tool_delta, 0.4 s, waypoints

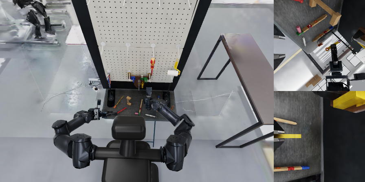R 107 1213 711, 4 79 61, 100 0 -5, 8. L -185 1229 577, 96 24 16, 29 -70 -66, 28. Camera 1369, 0 83 55, 100 -1 0

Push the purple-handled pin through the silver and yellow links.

R570424416502521500492 L482444452529485532501
